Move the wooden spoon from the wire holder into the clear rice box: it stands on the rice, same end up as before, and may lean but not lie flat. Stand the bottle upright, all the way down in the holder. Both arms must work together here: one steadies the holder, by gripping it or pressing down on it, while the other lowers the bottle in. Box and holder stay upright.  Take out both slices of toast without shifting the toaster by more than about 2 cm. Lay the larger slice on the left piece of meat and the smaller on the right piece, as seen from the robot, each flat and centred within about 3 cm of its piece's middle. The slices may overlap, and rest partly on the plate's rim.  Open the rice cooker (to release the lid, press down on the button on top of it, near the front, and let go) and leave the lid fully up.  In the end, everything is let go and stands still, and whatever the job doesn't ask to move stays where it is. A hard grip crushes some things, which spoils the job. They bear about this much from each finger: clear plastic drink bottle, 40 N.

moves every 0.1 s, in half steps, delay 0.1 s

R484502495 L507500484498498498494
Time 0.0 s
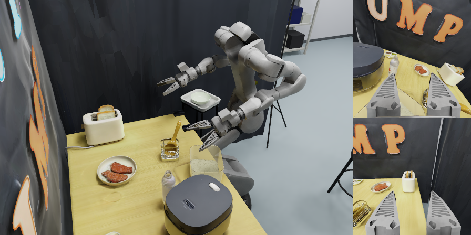C534 R478715644411534469468501595119e638676679 L524717524412537470458469585118e671675592

R469504488 L512500471496496496494
R432508475500502500481 L525498438495494492475e509516465
R400512464502502502481 L537498411491490487479e508526450
R379506453500500504476 L538496401489490483469
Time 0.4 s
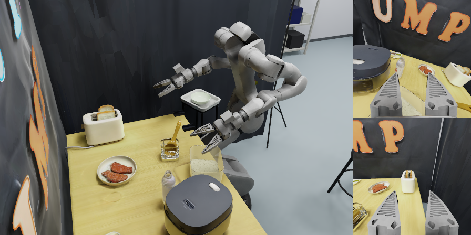C534 R470717641412536470468501595103e629688677 L529718514416540465453474584095e672677589

R372504448500502504485 L540494395491490483479
R370504448500502504477 L538490391491490485467e481558430
R369502450500502504485 L536490390491490485479e487548409
R369504452500502502477 L539496387489492481468
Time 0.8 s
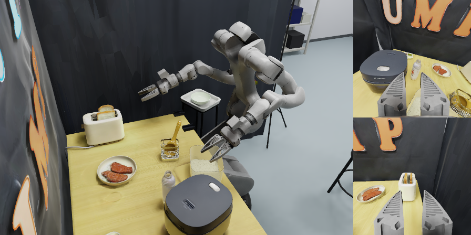C534 R445721632411535471470500595069e601710670 L539717491424548455443486581049e668687578

R371504450500502502485 L539496389491492481479
R387502455500500502482 L531494402495492486476
R401500460500500502489 L526494416495494488488e499496412
R432500475502500502491 L516494441497496492488e521470433
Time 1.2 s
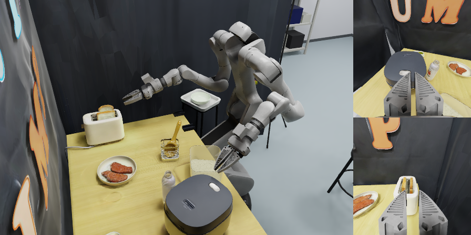C534 R422724623411535472471500596040e577717661 L547717470434555449437497578008e664695560

R455496483 L515496459496498494500
R477494490 L507498481
R490492495 L502498494
R496494498 L502498496
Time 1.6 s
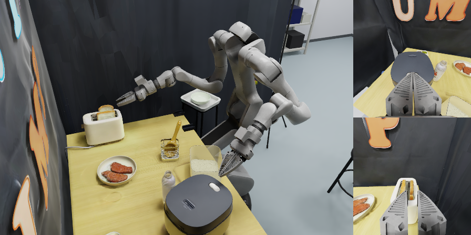C534 R415725621410535473471500596034e569718658 L550717464436556447436500577000e666691552

R498496498 L500498496
R498496498
R498496498
hold
hold
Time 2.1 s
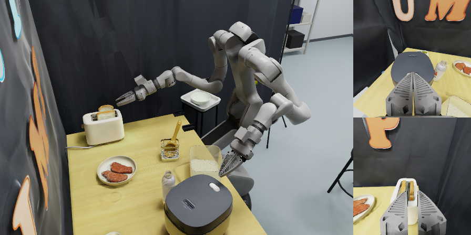C534 R414724620410535473471499596034e569718658 L550717464436556447436500577000e666691552

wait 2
L493506491
L483514485
L471524482
L466530477e505480454
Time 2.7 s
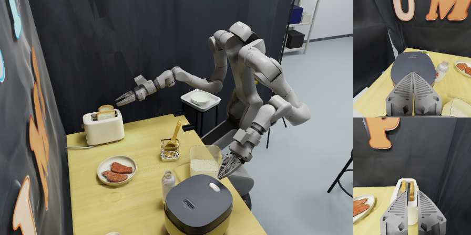C534 R414724620410535473471499596034e569718658 L548719461437556447436501577000e666691550

L475530484e517468463
L492530493
L500526500
L500520506
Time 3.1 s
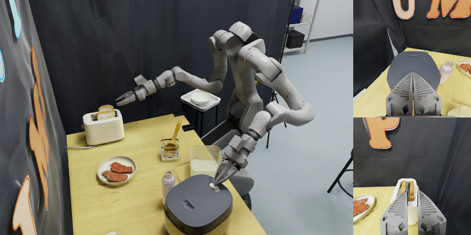C534 R414724620410535473471499596034e569718658 L544724458437556446436501577000e667688544

L500516506e510484495
L500516504e510484495
L500512504
L500508506
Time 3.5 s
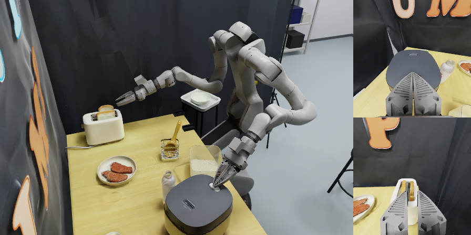C534 R414724620410535473471499596034e569718658 L544726458436556446436500577000e668686544

L500506506
L500506506
L500506506
L500506506
L500504504
L500504504
L500502504
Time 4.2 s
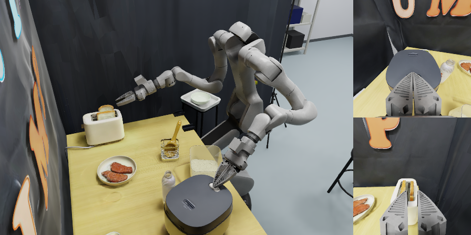C534 R414724620410535473471499596034e569718658 L544727458437556446436501577000e669685544

hold
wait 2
L502484504
L502466504
L525456516
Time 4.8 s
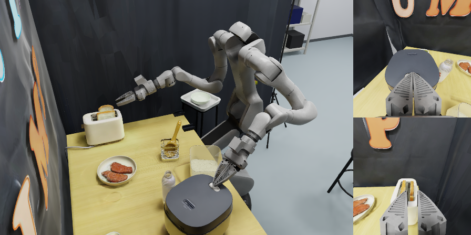C534 R414724620410535473471499596034e569718658 L544725459436556448436500577000e669685545

L546454532
L563470547e557438568
L570482553e562422587
L555488538
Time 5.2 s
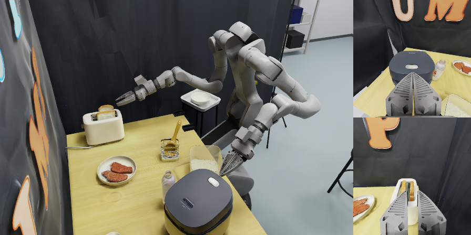C534 R414724620410535473471499596034e569718658 L552717467436556448437500577000e675679554

L541492521
L520492504
L508494495
L503492492
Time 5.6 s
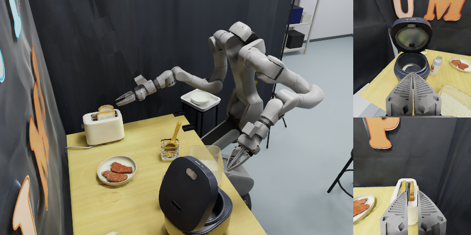C534 R414724620410535473471499596034e569718658 L559717472436557448436500577000e680671564

L501492492
L501492492
L501492492
L500494494
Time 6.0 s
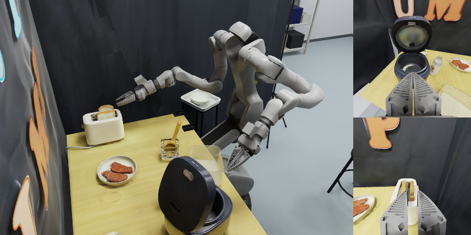C534 R414724620410535473471499596034e569718658 L559717472436557448436500577000e680671564

L500496496
hold
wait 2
R484506495
R469514488500502500500
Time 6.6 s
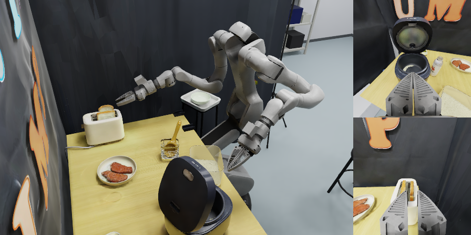C534 R414724620410535473471499596034e568718658 L559716471436556447436500577000e680671564

R451518482
R442520478
R449514484
R463506489
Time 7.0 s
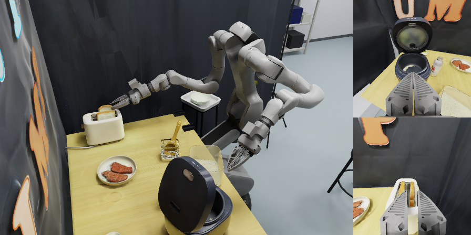C534 R405729617410535473471499596034e562717655 L559716471436556447436500577000e680671564

R480502495
R492500497
R498500500500502500467
R498500500500500500467
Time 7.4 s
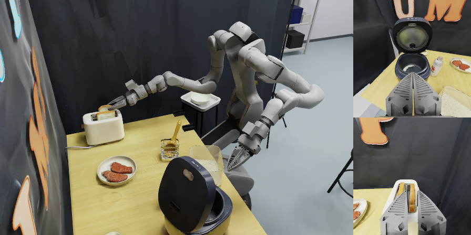C534 R401729616410535474472499596024e558716654 L559716471436556447436500577000e680671564

R500500498498500500486
R500500500500500500488
R500502502500500500488
R500502502500500500488
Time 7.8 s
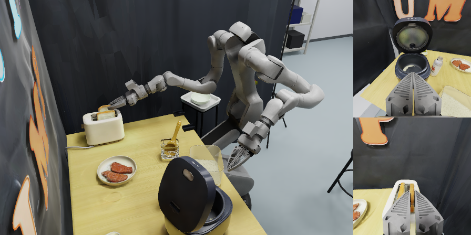C534 R401729615410534474472499596013e558716654 L559716471436556447436500577000e680671564

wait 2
R500484502
R500466502
R500434502
R498412500
R501394492502498500490
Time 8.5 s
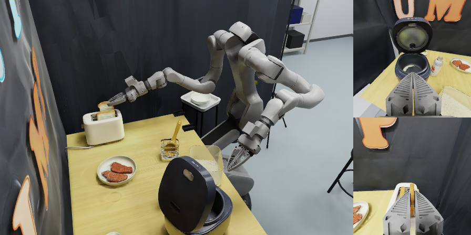C534 R401721616410535474472499596013e555716653 L559716471436556447436500577000e680671564

R503388486506496500490
R522404444528476506490
R537422407547460510490
R542456401559454514490
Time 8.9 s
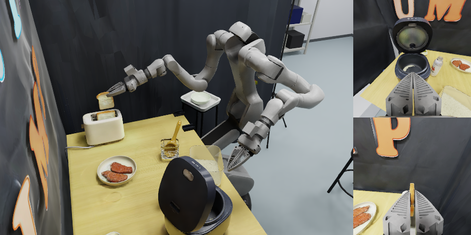C534 R405702606413537467460487591013e541712656 L559716471436556447436500577000e680671564

R540472399563450519490
R542492399561448521490
R537498405560450525490
R531516406556450528490
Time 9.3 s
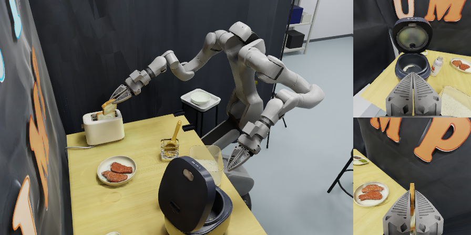C534 R417701581424544452434448555013e522704673 L559716471436556447436500577000e680671564

R525526406550450530490
R521546413544454529490
R518558417538456529490
R520576423532460524490
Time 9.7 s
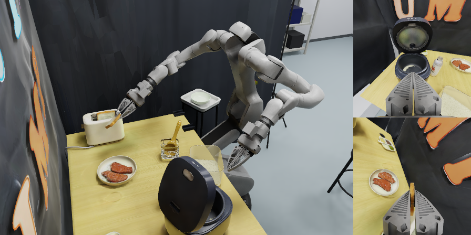C534 R426714561435550443435425507013e509691682 L559716471436556447436500577000e680671564

R520586427528462522490
R524594426526464522490
R526598426524464522490
R525592432521466518490
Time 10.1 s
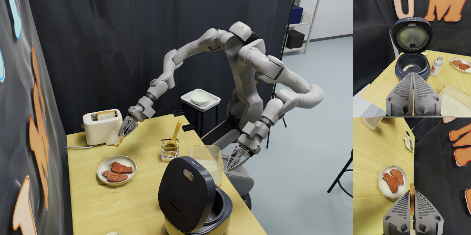C534 R431734546443554437450417474013e506688679 L559716471436556447436500577000e680671564

R523582438519470517490
R515554455513480513490
R512532469508486507490
R505510484504492504490
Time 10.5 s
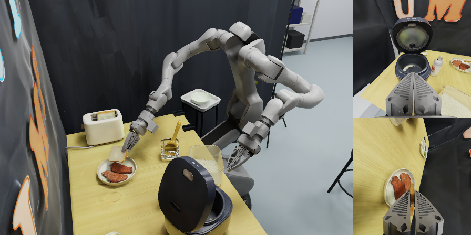C534 R435749536449556434465417457013e506689672 L559716471436556447436500577000e680671564

R502502494
hold
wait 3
R504512496
R506522496
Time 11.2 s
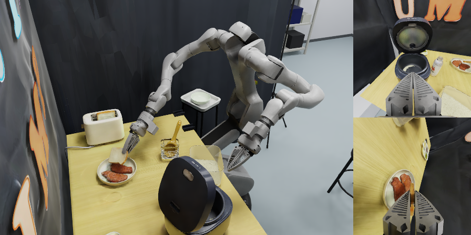C534 R435750535450556434467417455013e506689671 L559716471436556447436500577000e680671564

R512538497
R514548499
R514544499
R512534499
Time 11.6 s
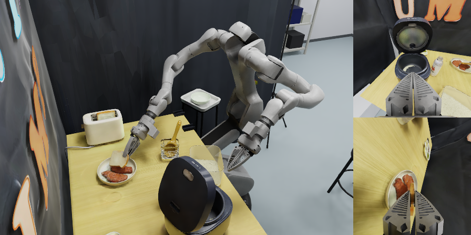C534 R436756534450556434467417455013e507691670 L559716471436556447436500577000e680671564

R512530503500500498514
R513532509500500498514
R520522522500500500528
R526510530500500500519
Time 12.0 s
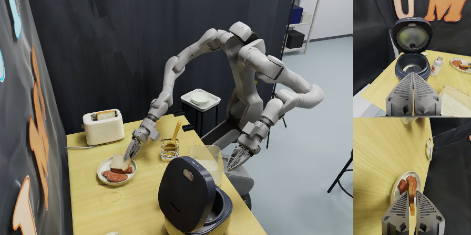C534 R438761535450556433467417455028e509693670 L559716471436556447436500577000e680671564

R523506538500502500510
R523506542
R519508538
R516508531
